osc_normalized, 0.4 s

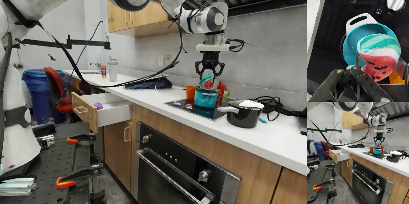R 768 159 139, 3 3 -100, -68 74 1, 57. Camera 214 -458 229, 37 89 -27, 93 -37 6

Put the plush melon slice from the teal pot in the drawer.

[-0.002, 0.001, -0.001, 0.000, 0.000, 0.000, 0.62]
